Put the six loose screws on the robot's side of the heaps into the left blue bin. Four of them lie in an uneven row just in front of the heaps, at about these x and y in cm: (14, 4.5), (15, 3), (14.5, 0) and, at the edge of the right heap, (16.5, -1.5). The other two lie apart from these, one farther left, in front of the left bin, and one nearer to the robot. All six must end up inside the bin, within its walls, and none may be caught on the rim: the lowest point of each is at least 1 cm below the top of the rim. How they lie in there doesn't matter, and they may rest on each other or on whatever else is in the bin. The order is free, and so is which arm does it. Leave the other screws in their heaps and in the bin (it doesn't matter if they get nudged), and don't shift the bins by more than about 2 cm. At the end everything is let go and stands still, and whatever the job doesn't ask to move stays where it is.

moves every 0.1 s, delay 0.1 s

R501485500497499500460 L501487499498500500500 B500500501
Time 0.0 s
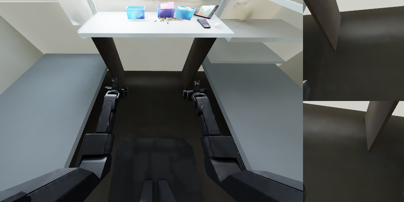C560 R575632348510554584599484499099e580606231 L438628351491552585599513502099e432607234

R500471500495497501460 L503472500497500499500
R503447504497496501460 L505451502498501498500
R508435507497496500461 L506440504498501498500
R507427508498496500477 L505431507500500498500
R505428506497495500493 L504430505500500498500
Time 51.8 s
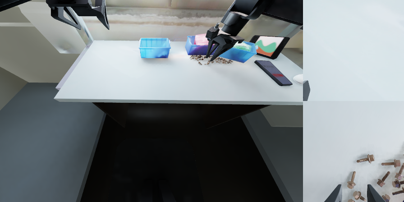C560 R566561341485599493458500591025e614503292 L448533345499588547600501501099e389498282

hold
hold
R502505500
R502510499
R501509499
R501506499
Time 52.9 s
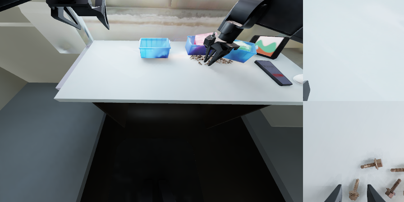C560 R567567341485599493458500591025e616508292 L448533345499588547600501501099e389498282

R500504500
R500503499
R500502499
R500502499
R500502499
R500501499499499500475
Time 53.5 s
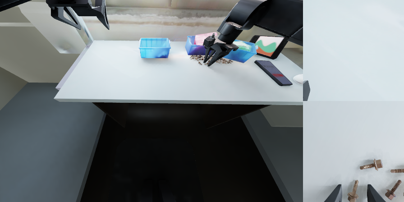C560 R567567341484599493457500590019e616509292 L448533345499588547600501501099e389498282

R500501499499499500475
R500500501500500500488
R499500501500500500492e499494500
R499500500500500500492e499494500
R501500500500500499492
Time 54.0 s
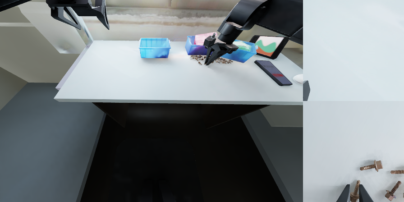C560 R567567341483598493457499590009e616509292 L448533345499588547600501501099e389498282

hold
hold
hold
R498486500
R496471501
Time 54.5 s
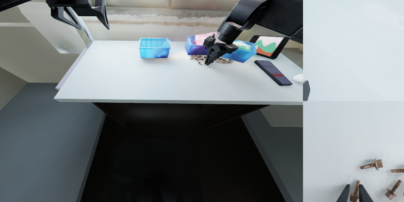C560 R567567340484598492457501590009e614505292 L448533345499588547600501501099e389498282

R488457508501503499492
R478450513502506500492
R468457517503508498492
R464464517502510498492
R464473515501509499492
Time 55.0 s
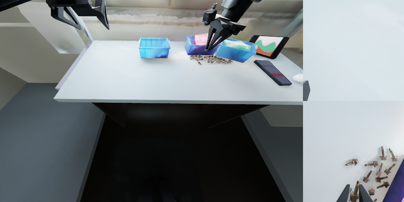C560 R556549344482598493470502595009e605488293 L448533345499588547600501501099e389498282

R467479517502509498492
R473484514502507499492
R471486514502507499492
R465486515502509501492
R468488514503506499492e480498509
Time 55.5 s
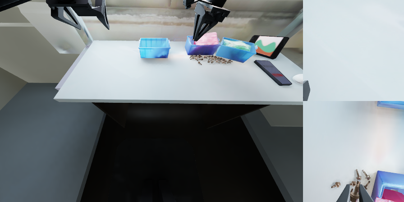C560 R541544350483598496487502599009e592479297 L448533345499588547600501501099e389498282

R467491513502506500492e481502510
R459493515501508504492
R463499512501506501492
R463503512501506501492
R464506513501508502492
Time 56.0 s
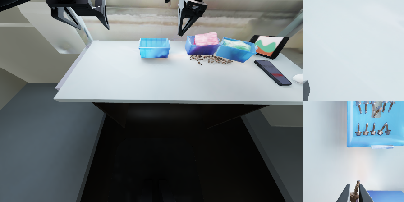C560 R527543356484599500501500600009e581480302 L448533345499588547600501501099e389498282

R467508512501507501492
R467513509500506501492e479513511
R469517511501508501492e481516512
R470518508500507502492
R475514505501503502492
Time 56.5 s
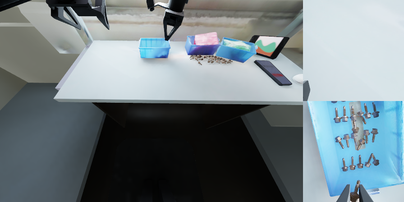C560 R515552361485599501517501599009e573484306 L448533345499588547600501501099e389498282

R480510505502502502492
R487511505502502501492
R488511504501501501492
R489506502
R491504503e499508503
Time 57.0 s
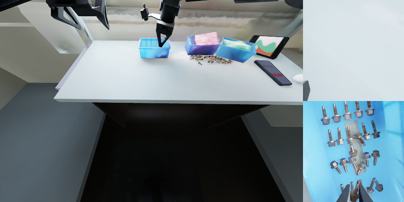C560 R510558362484599502521502598009e569488309 L448533345499588547600501501099e389498282

R493504503e500508503
R491505501501500503492
R493503502
R493501501
R493502501
